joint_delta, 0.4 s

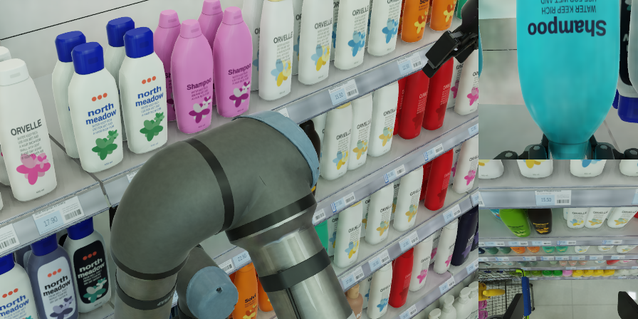R joints -72 -54 -112 -77 82 16, 377 -363 410, 47 0 -88, 0 -100 0, 87. L joints -91 -133 -122 75 86 180, 657 134 200, 99 -10 1, 10 99 0, 35. Camera -234 593 941, 64 -52 -56, -63 -78 0

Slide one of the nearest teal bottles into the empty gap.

L503496499503497500465
